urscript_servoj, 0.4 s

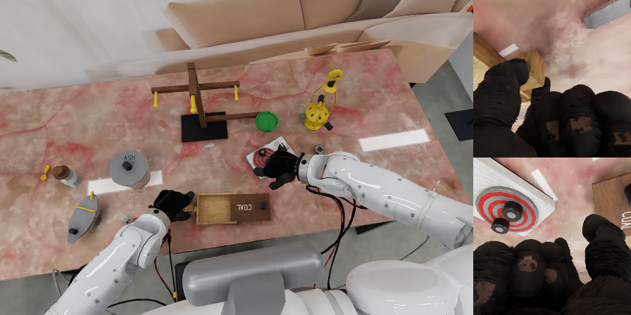R joints -66 -20 29 -107 -44 -15 2, 354 -172 84, -26 42 -87, -86 -51 1, 33, tips 8 -123 200, 6 -170 199, 8 -122 130, 21 -121 123, 31 -118 111. L joints 97 -48 -50 -113 62 13 -20, 319 89 25, -14 -49 -86, 99 -4 -14, 21, tips -4 125 187, -7 163 190, -1 122 125, 9 123 120, 18 125 100. Camera 78 -32 914, 40 -7 -91, -17 -99 0
servoj([-1.1459, -0.3528, 0.5059, -1.8698, -0.7658, -0.2678, 0.0322]) # right
rq_move(167) # right
set_thumb([0.008, -0.123, 0.200]) # right
set_index([0.006, -0.170, 0.199]) # right
set_middle([0.008, -0.122, 0.130]) # right
set_ring([0.021, -0.121, 0.123]) # right
set_little([0.031, -0.118, 0.111]) # right
servoj([1.6974, -0.8414, -0.8812, -1.9655, 1.0872, 0.2238, -0.3576]) # left
rq_move(199) # left
set_thumb([-0.004, 0.125, 0.187]) # left
set_index([-0.007, 0.163, 0.190]) # left
set_middle([-0.001, 0.122, 0.125]) # left
set_ring([0.009, 0.123, 0.120]) # left
set_little([0.018, 0.125, 0.100]) # left

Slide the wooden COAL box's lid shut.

servoj([-1.2628, -0.2666, 0.4703, -2.0431, -0.7728, -0.0415, -0.0050]) # right
rq_move(161) # right
rq_move(255) # left
set_index([-0.008, 0.163, 0.190]) # left
